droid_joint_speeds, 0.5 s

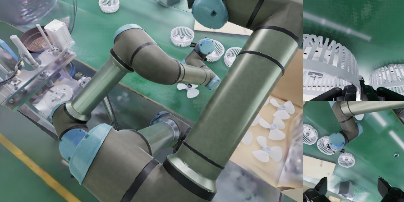R joints 54 -128 101 -95 -70 -39, 379 -229 514, 60 -1 -80, -13 98 -11, 87. L joints 32 -36 74 -167 -56 -34, 700 -355 64, 75 -14 -65, 19 98 1, 8. Camera -210 -40 864, 53 -1 -85, 0 -100 1

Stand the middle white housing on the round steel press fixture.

[0.00, 0.00, 0.00, 0.00, 0.00, 0.00, 0.00, -0.02, -0.11, 0.11, 0.01, 0.01, -0.02, 1.00]
